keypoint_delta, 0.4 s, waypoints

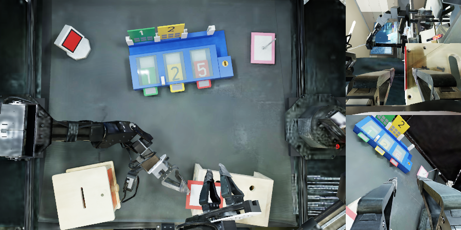R 108 599 -100, -15 42 89, 66 -63 41, 30. L 51 721 -167, 68 0 -73, 0 100 1, 28. Camera 853, 2 100 5, 100 -2 0

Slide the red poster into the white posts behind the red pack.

R500500500503497502497503498 L510501489499506499500497499
